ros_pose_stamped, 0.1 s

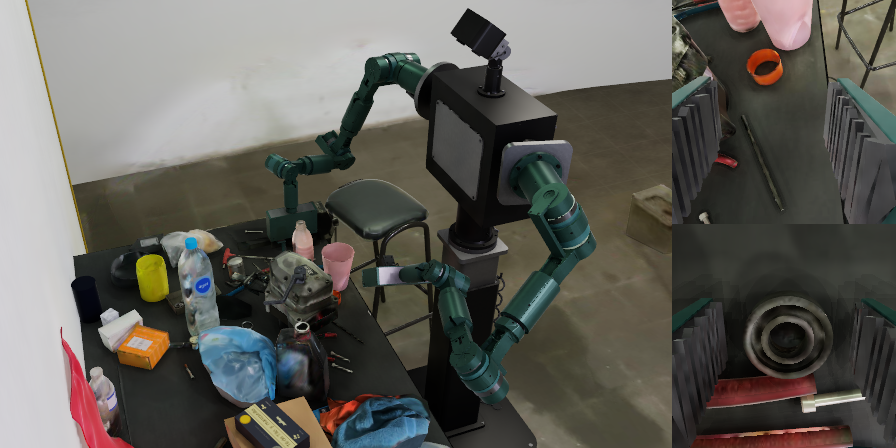R 369 -360 24, 0 -3 -100, -100 1 0, 46. L 263 60 205, 11 -77 -63, -98 2 -20, 40. Camera 866 1413 1391, -28 -78 -56, -94 34 0
right_pose: {position: {x: 0.3687, y: -0.3604, z: 0.0239}, orientation: {x: 0.705, y: -0.709, z: 0.010, w: 0.012}}
right_gripper: {position: 0.0459}
left_pose: {position: {x: 0.2633, y: 0.0595, z: 0.2048}, orientation: {x: 0.601, y: -0.673, z: 0.360, w: 0.237}}
left_gripper: {position: 0.0395}

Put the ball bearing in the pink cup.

right_pose: {position: {x: 0.3688, y: -0.3585, z: 0.0170}, orientation: {x: 0.706, y: -0.708, z: 0.010, w: 0.014}}
right_gripper: {position: 0.0442}
left_pose: {position: {x: 0.2635, y: 0.0595, z: 0.2047}, orientation: {x: 0.601, y: -0.673, z: 0.360, w: 0.236}}
left_gripper: {position: 0.0397}
